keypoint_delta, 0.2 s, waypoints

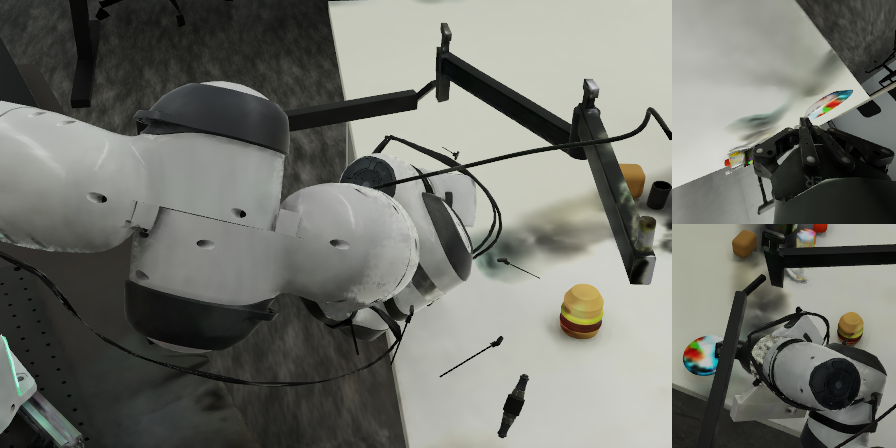R 149 752 1175, 33 59 74, -65 -42 63, 5. Camera 1614, 0 55 84, 100 0 0

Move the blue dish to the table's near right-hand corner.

R505501466494497505500500499
